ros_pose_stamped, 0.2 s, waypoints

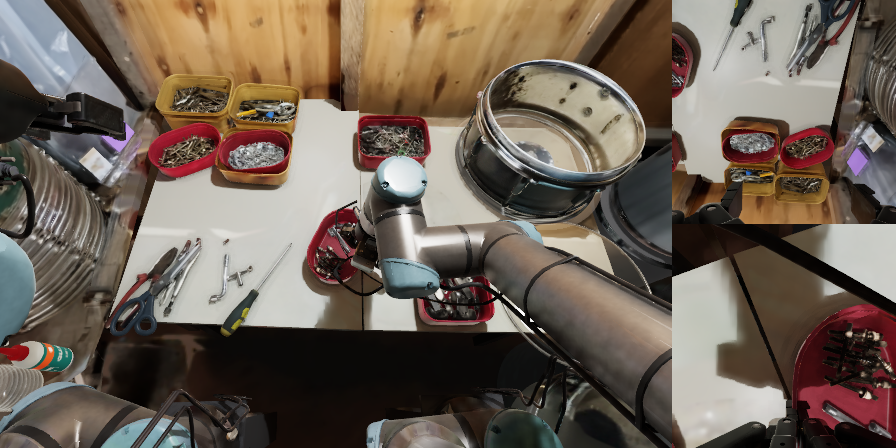R 364 -72 45, 4 8 -100, 42 90 9, 3. L 380 307 422, 48 -1 -88, 1 100 0, 87. Camera 74 10 762, 45 -3 -89, -2 -100 2
right_pose: {position: {x: 0.3637, y: -0.0724, z: 0.0449}, orientation: {x: 0.216, y: 0.975, z: 0.042, w: 0.011}}
right_gripper: {position: 0.0033}
left_pose: {position: {x: 0.3799, y: 0.3070, z: 0.4223}, orientation: {x: 0.005, y: 0.968, z: -0.004, w: 0.249}}
left_gripper: {position: 0.0871}

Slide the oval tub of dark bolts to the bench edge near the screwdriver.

right_pose: {position: {x: 0.3469, y: -0.0594, z: 0.0439}, orientation: {x: 0.158, y: 0.986, z: 0.043, w: 0.009}}
right_gripper: {position: 0.0002}
